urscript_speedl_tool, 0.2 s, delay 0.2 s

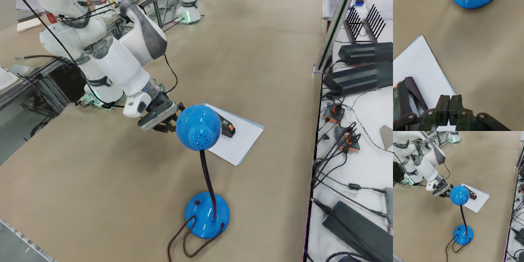R -115 538 467, 39 92 0, -88 36 -32, 0. Camera 648, -9 75 65, 99 12 0

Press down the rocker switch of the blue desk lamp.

speedl(in_tool([0.123, 0.049, 0.011, 0.24, 0.21, 0.50]), a=5)
rq_move(253)
